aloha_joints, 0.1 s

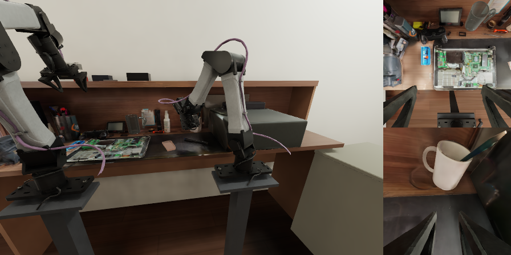R joints 34 104 48 8 44 18, 399 -183 78, 78 -31 -54, -18 -94 28, 30. L joints 13 73 91 -80 6 11, 269 352 310, 48 0 -88, 0 -100 0, 90. Camera -395 -64 338, 94 -13 -32, -14 -99 0
[0.220, 1.276, 1.583, -1.390, 0.106, 0.193, 1.00, 0.587, 1.823, 0.841, 0.137, 0.760, 0.319, 0.33]

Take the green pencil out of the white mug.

[0.220, 1.276, 1.583, -1.390, 0.106, 0.193, 1.00, 0.592, 1.861, 0.839, 0.389, 0.929, 0.442, 0.34]
